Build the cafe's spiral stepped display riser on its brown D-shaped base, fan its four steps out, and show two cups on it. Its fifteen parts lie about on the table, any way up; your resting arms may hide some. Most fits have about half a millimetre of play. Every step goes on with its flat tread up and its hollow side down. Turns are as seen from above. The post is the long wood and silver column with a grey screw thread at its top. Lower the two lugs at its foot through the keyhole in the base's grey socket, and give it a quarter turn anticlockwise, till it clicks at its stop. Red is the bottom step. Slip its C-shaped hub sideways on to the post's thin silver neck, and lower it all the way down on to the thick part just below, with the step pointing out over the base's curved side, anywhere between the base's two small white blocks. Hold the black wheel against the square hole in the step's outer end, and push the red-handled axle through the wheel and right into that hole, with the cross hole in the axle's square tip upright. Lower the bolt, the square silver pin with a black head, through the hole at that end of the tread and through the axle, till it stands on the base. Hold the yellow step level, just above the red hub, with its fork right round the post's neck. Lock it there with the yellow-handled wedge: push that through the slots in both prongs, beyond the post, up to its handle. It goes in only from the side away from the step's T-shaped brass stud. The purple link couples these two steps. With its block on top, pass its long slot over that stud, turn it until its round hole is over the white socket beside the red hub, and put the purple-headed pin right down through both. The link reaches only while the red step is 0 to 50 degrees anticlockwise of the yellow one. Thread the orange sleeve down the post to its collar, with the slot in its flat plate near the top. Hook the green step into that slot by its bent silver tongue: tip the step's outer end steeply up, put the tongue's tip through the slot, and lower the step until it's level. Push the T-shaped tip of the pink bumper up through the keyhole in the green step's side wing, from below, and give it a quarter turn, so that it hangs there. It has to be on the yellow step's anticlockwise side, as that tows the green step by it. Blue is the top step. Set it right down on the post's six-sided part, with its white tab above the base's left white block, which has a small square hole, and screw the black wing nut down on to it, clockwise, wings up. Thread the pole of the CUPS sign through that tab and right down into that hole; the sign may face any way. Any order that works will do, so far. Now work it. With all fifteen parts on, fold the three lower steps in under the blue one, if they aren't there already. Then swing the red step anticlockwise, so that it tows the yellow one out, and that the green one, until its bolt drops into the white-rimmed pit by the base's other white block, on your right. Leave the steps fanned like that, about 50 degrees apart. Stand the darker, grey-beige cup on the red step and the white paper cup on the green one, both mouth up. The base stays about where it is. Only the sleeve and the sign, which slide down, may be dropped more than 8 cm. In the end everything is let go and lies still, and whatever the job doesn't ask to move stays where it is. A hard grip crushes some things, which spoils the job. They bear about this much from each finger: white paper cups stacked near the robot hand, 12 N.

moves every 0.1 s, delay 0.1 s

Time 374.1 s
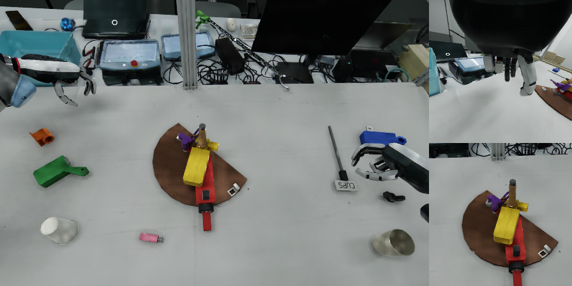C560 R617657326403520510515523596036 L386674394564561454448489415066

L410526483505510503500
L416524480505509503500
L425521478504508503500
L435518479504507504500
L447514482503506503500
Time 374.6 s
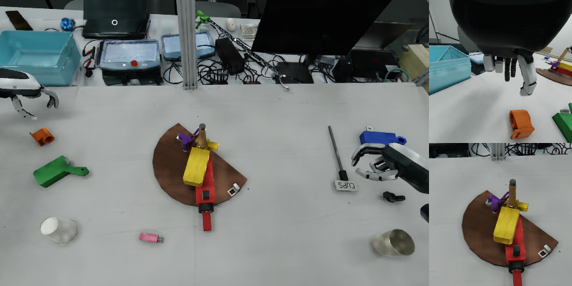C560 R617657326403520510515523596036 L349686385553568449437492423066

L459510485503504502500
L474505491
L487502496
L495500500
L497499501
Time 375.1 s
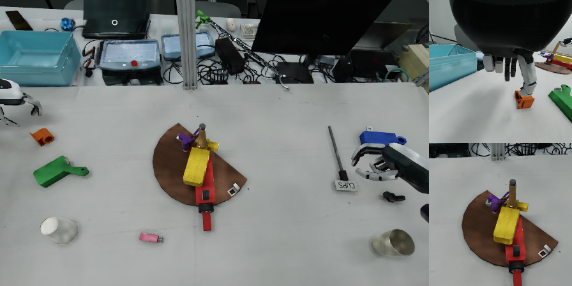C560 R617657326403520510515523596036 L336690380549570448433493426067

L498499501
L498498501
L499498501
hold
hold
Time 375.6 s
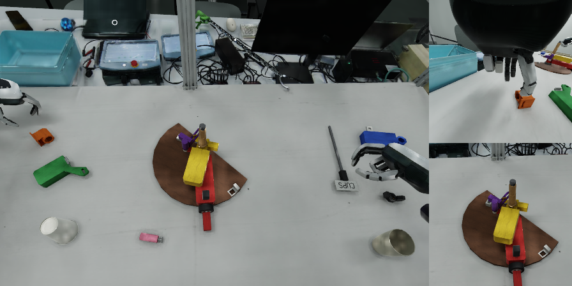C560 R617657326403520510515523596036 L335689380549570449433493426067

L499503500
L500506500
L500509500
L502509500
L503509500
L503508500
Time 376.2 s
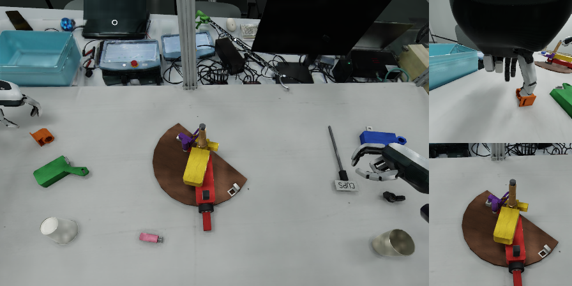C560 R617657326403520510515523596037 L334692380549570449433493426067

L503507500
L503506500
L503506500
L503506500
L503506500
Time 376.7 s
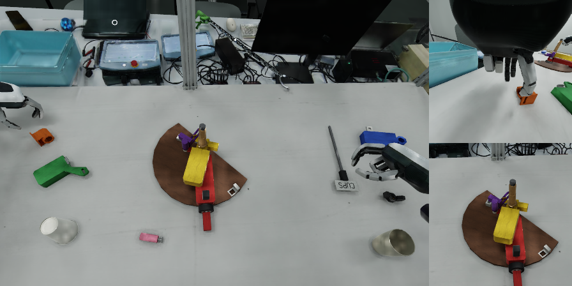C560 R617657326403520510515523596037 L334694380549571449433493426067

L503505500
L503504500
L503504500
L503504500
L503505500
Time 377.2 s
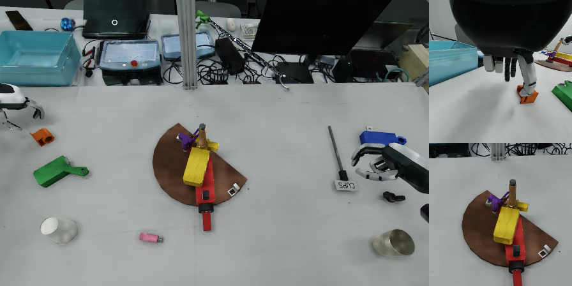C560 R617657326403520510515523596037 L334696380549571449433493426067

L502504500
L503504500
L503504500
L503505500
L503505500
